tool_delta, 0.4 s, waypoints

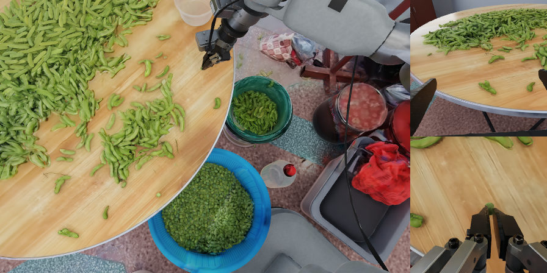R 2 712 376, -39 91 -12, -29 0 96, 9. L -304 612 -213, -51 29 81, 85 0 53, 100. Camera 1517, 1 97 22, 100 -1 0

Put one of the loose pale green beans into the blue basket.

R521356501506503490498 L500500500500500500501
